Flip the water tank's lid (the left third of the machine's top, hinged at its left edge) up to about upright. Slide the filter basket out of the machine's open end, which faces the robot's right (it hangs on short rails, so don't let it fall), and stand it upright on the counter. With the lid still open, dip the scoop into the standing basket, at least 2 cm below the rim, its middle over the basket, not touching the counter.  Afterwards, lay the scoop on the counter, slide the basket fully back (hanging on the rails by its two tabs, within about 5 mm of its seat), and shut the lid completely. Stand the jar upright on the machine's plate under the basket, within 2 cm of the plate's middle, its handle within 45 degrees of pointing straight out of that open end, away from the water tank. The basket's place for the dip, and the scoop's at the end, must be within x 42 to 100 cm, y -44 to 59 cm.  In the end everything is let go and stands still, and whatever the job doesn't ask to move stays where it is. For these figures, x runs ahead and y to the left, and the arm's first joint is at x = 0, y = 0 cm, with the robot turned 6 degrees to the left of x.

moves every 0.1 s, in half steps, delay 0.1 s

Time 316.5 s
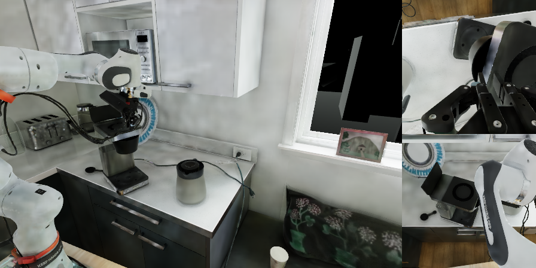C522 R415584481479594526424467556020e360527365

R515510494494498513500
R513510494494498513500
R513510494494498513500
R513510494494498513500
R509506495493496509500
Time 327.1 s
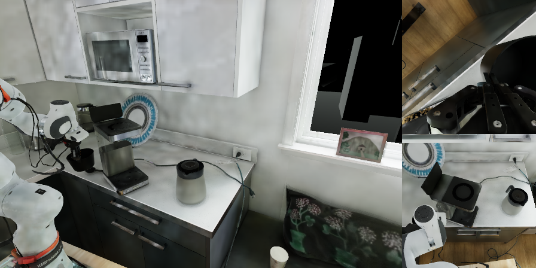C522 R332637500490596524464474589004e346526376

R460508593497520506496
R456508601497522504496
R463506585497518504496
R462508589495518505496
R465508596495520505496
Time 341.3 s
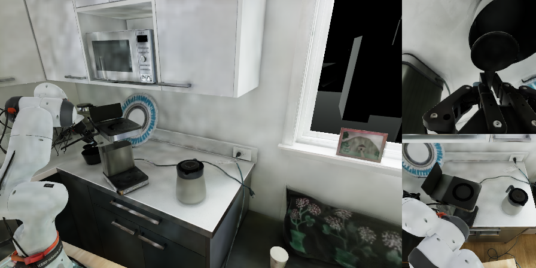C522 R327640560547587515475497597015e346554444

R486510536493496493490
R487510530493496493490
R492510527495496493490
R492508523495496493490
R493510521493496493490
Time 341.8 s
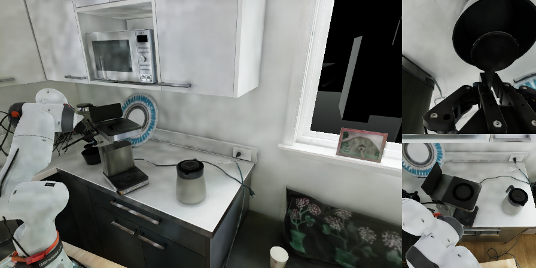C522 R325641565549586517473497596015e343561448

R493508519493498495490
R496508514493498495490
R497506510492498497490
R499506504492498497490
R500504502492500497490
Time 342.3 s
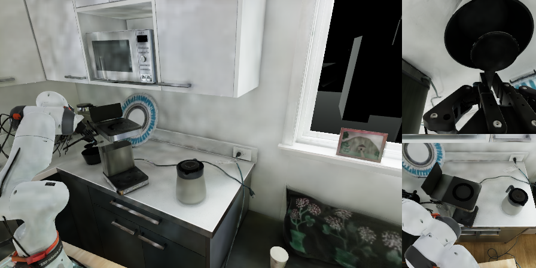C522 R324642568550585517472497596015e341564450

R500502500492500497490
R500504498494500497490
R498504500
hold
hold
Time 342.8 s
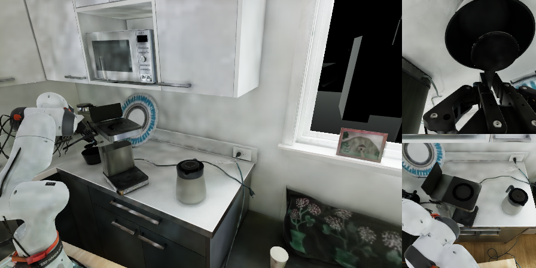C522 R324643568551585515472500596015e341566451

hold
hold
hold
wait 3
R498518498504500486490
R498534498506500473490
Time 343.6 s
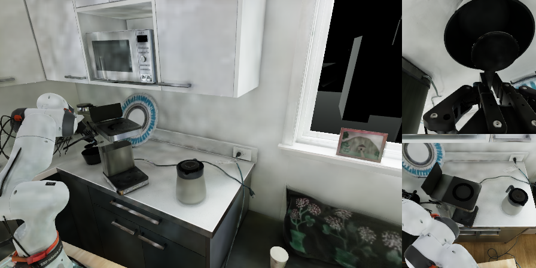C522 R324642568552584515472500596015e339567451

R494552497509500465490
R488562496511502465490
R490550499510502475490
R496540501509504483490
R503528507508504489490
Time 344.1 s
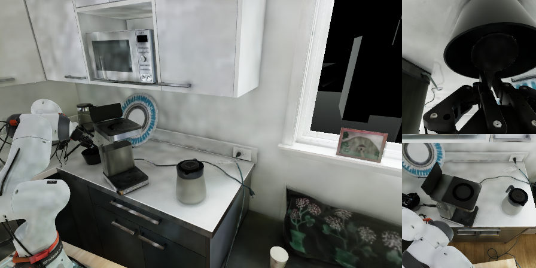C522 R322652567566572519470503595015e333572452

R507522507507504491490
R505516507507504493490
R501516504507504495490
R497518504507504495490
R498520502507504495490
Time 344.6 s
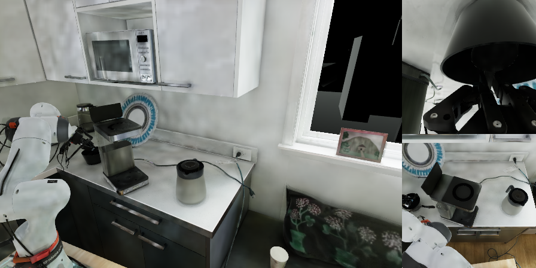C522 R323655567570569520471502596015e331575452

R498522502507502493490
R498522502505502493490
R500518502505502495490
R499512504504504499490
R499506504504504499490
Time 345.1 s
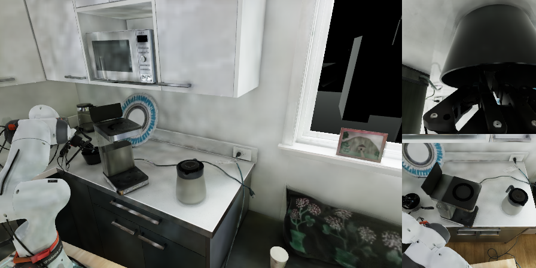C522 R323658567572566521470502595015e330577453

R501504504
R500504502
R500504502
R500504502
hold
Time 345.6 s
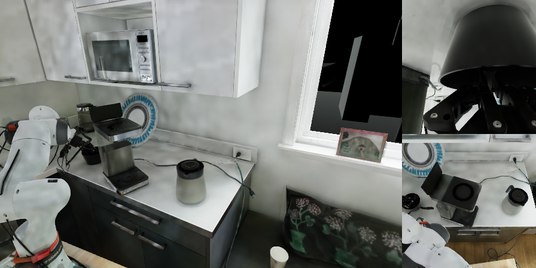C522 R323658567573565521472501596015e329578453

hold
hold
hold
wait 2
R500470500499500510490
R502442500495500517490
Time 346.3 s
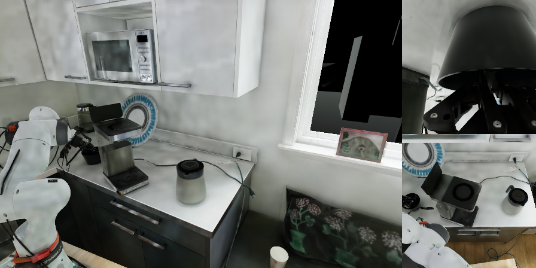C522 R323658568573565521472500596015e330578453

R502414498492500525490
R503398492487498530490
R513398453488504539490
R523406414487510543490
R531446387488514541490
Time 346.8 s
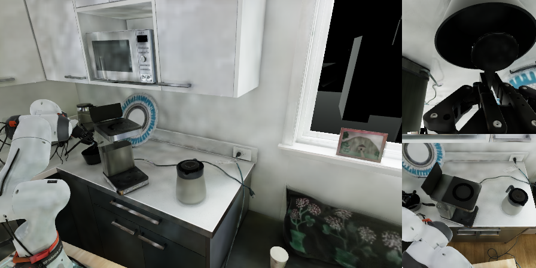C522 R324642568562576517477497597015e335569450

R535480374490514537490
R536510372493514535490
R526522393496512526490
R525542399498514526490
R523554402497516530490
